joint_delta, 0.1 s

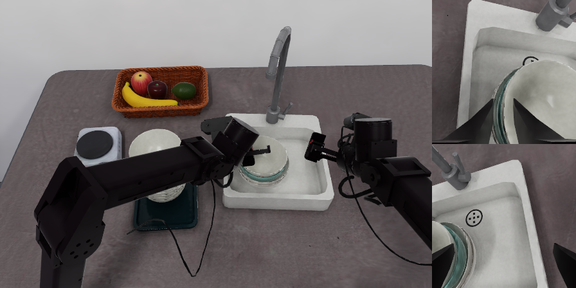R joints 4 68 47 -20 -3 22, 351 -273 158, 73 10 -68, -16 -94 -31, 91. L joints -50 115 88 -19 -20 -43, 391 -65 115, 67 -27 -69, -9 -95 29, 18. Camera -116 4 781, 63 -2 -78, -3 -100 -1

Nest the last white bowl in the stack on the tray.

R500500500500500500501 L499501492513501498490
